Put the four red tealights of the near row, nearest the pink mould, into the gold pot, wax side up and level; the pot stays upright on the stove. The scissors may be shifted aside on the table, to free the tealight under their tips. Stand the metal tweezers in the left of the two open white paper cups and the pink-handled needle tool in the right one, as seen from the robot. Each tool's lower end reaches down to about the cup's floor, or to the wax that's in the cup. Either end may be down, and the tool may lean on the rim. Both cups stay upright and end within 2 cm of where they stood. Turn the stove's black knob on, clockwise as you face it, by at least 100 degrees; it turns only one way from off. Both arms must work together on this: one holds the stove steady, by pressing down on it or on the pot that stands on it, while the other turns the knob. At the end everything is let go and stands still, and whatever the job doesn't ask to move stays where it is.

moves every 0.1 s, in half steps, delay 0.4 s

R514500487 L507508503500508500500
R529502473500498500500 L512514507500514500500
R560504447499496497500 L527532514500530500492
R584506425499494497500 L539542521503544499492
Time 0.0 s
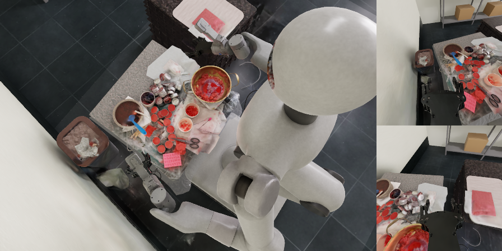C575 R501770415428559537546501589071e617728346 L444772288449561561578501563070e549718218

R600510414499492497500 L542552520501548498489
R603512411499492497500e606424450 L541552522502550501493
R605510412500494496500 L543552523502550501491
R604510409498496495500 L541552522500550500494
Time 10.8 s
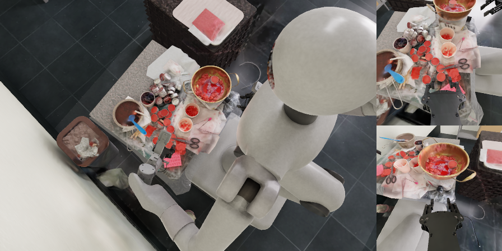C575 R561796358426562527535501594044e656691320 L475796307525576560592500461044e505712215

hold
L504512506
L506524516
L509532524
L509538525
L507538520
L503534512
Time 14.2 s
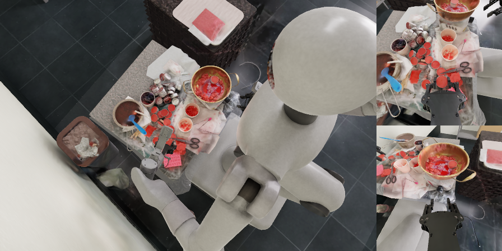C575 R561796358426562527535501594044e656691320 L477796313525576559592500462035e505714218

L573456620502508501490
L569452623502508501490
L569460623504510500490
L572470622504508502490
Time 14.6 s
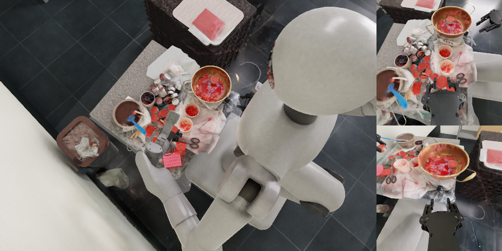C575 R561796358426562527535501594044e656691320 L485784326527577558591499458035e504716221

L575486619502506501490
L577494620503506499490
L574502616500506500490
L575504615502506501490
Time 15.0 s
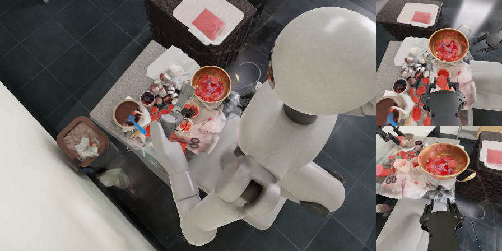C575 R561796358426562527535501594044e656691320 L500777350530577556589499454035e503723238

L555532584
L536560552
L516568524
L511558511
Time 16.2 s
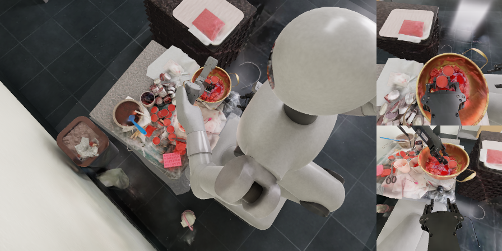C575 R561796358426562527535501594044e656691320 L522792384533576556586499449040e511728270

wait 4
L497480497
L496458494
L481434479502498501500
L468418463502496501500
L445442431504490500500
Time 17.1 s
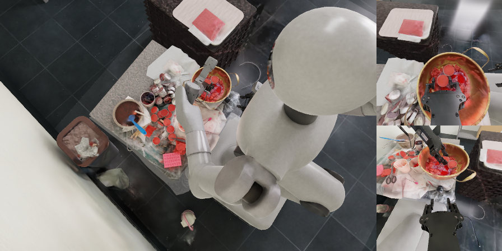C575 R561796358426562527535501594044e656691320 L522792384533576555586499449044e510728270

L429468407507488499500
L423496391505486498500
L424502394506484496500
L424522394506482496500
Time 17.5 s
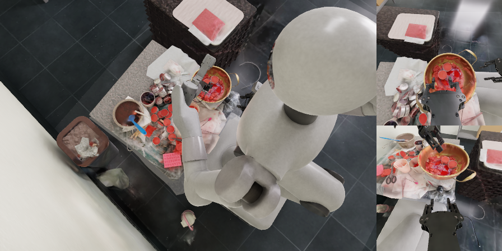C575 R561796358426562527535501594044e656691320 L517779378532576557587500451044e506727262

L420538396508480497500
L425548396506478496500
L424556394506478496500
L432564399506482496500
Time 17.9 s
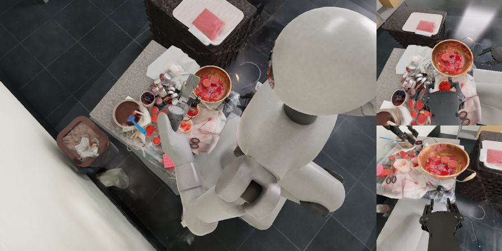C575 R561796358426562527535501594044e656691320 L501777357528572564592501460044e506725240

L436572405503482497500
L454556430502486496500
L470542453501490498500
L486520477
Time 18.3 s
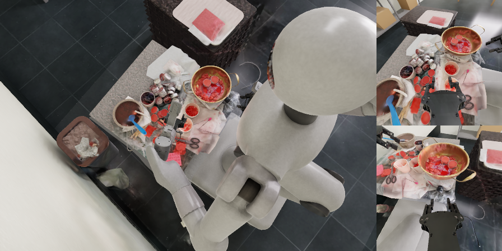C575 R561796358426562527535501594044e656691320 L487784340520566572596501472044e510721225

L496508490
hold
hold
L502512505
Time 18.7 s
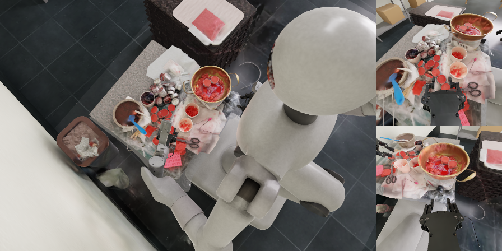C575 R561796358426562527535501594044e656691320 L477795326514564576598500481044e513719221

L503522514
L507532525
L505536528
L507536520
L503534512
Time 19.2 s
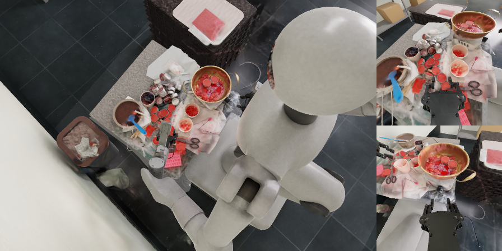C575 R561796358426562527535501594044e656691320 L477798326514564575598500482044e513720222

L502528505
L501522503
L499512502500500500475
L501504503500500500475
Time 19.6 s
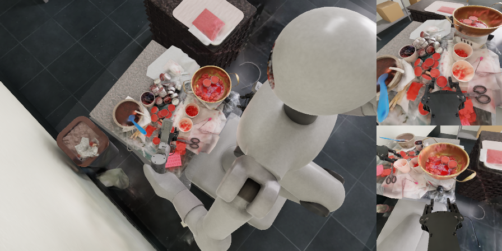C575 R561796358426562527535501594044e656691320 L478805330514564576598500482044e513723227

L501500503500500500484
L501500503500500500486
L501500503500500500486
L501500503500500500486
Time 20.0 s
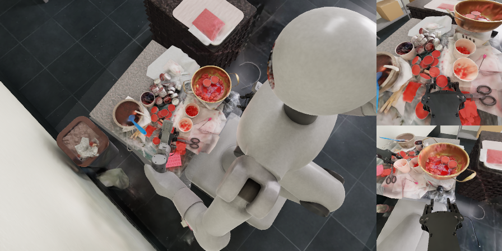C575 R561796358426562527535501594044e656691320 L478809330514564576598500482035e513724230

L500490500
L500482500
L501464498
L501452498
L499458497
L501472498
L502488496
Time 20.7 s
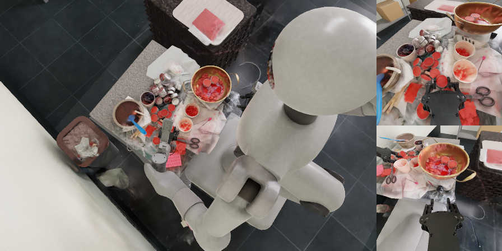C575 R561796358426562527535501594044e656691320 L478807331514564576598500482035e513724229

L502496496
hold
hold
hold
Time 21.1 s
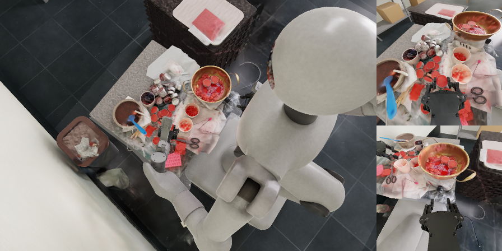C575 R561796358426562527535501594044e656691320 L478799331514564576598500482035e513722225

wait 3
L503480503500502500490
L505462509500504500490
L526440522500510500490
L548426529500516500490
L580432543500520500490
L601446549499522502490
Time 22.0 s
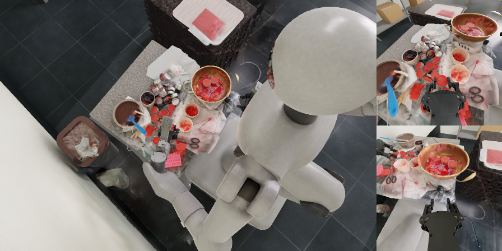C575 R561796358426562527535501594044e656691320 L479797330514564575598500482035e513721224

L609450560502522501490
L606452563502522501490
L598466576502520501490
L592478589502514501490
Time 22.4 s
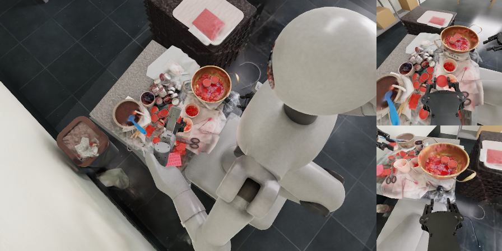C575 R561796358426562527535501594044e656691320 L487784336521565573596499472035e512720222

L587490598502512501490
L585498601501512498490
L578506598500510500490
L572512592502510501490
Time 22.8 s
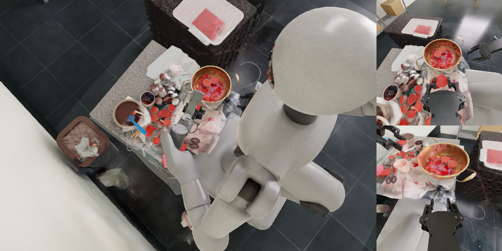C575 R561796358426562527535501594044e656691320 L511776350532566568591500458035e512724231

L549538562500506500490
L527562538
L511564515
L506552507
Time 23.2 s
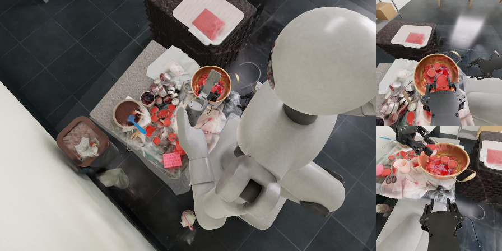C575 R561796358426562527535501594044e656691320 L528777370537566566587499451035e515729248

L500536504
L501528503
L500514504502500501514
L501504503502500501511
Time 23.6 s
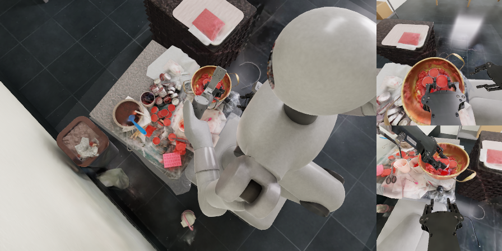C575 R561796358426562527535501594044e656691320 L533787376539566565586499449035e518731256

L501498503502502501507
hold
hold
hold
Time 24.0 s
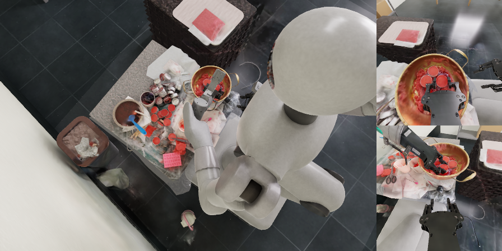C575 R561796358426562527535501594044e656691320 L533792377538566565586499450040e518731258

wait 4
L499482497
L496464494
L484438480499502502500
L472422469
L445440446498514506500
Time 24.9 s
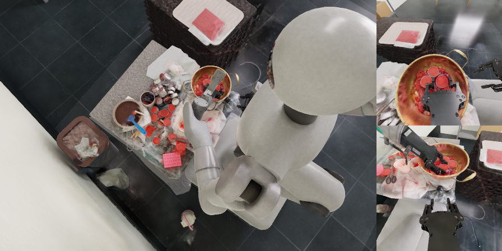C575 R561796358426562527535501594044e656691320 L533792377539565565586500449044e518731258

L424466424494526508500
L403484415493528512500
L403490415495528513500
L401506416495530513500
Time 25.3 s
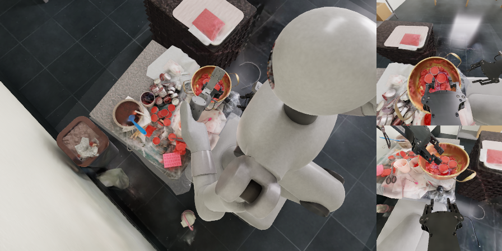C575 R561796358426562527535501594044e656691320 L530780371541566563584500446044e513729252

L400520418492532514500
L398530422489534515500
L400536423490536513500e431446510
L400540423490536513500e434446513
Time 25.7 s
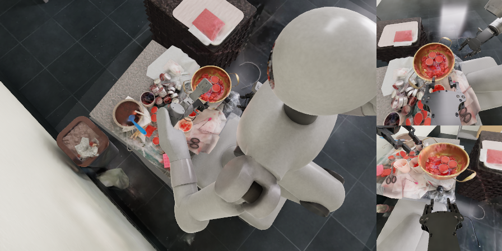C575 R561796358426562527535501594044e656691320 L516776356548571551572502430044e499723245

L400544418489536515500
L417550425490534513500
L431558427490532513500
L457544449493524510500e475474522
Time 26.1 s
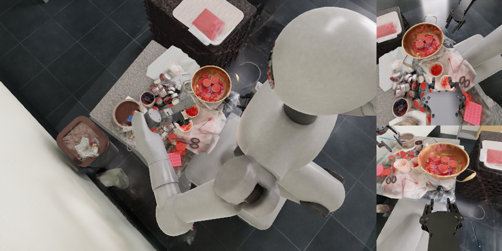C575 R561796358426562527535501594044e656691320 L494783337553579531547503412044e485713245

L474530465496516505500e476474516
L481516479497508503500
L493504495
L503498503
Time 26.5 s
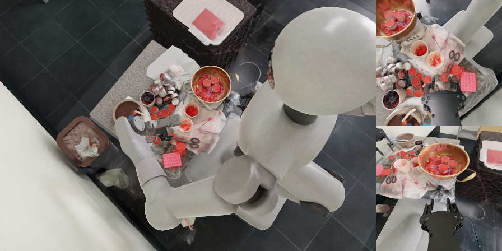C575 R561796358426562527535501594044e656691320 L479793323551585514525501403044e479708249

hold
hold
hold
hold
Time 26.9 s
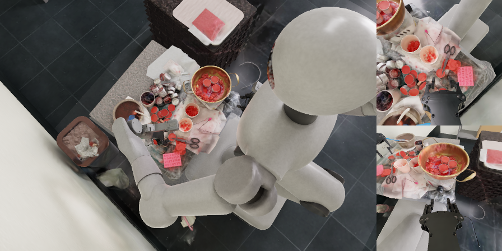C575 R561796358426562527535501594044e656691320 L476797318549586509518500402044e476705251

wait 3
L508512501
L517522505
L528536505
L532540507e499500517
L525540502e496496520
L505536498
L502528501
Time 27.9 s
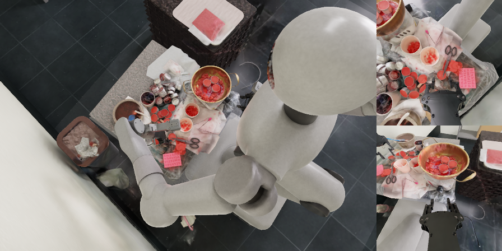C575 R561796358426562527535501594044e656691320 L478799319549586510518500402044e477706252

L502522501
L503514499500502500475
L503506499500500500475
L503502499500500500484
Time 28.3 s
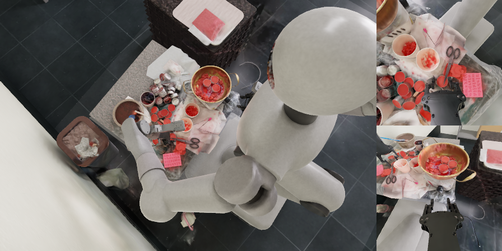C575 R561796358426562527535501594044e656691320 L481807320549586509519500402044e477707255

L503502499500500500486
L501502498500500500486
L501502498498500499486
L496492498
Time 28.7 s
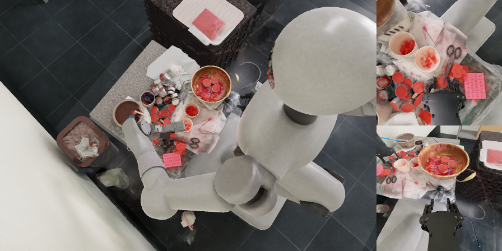C575 R561796358426562527535501594044e656691320 L481809320549586509518500402034e478708257

L491480501
L477478508e482478507
L462484512e482476523
L457480508
L467468512
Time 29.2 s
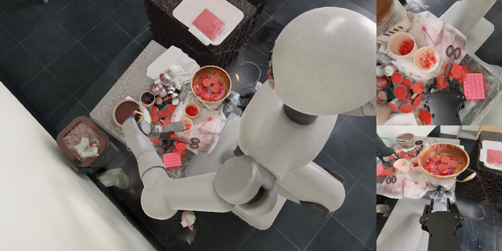C575 R561796358426562527535501594044e656691320 L482809320550586509518499402034e478708257

L480460511
L488456508
L494472504e483476488
L494488504e488482497
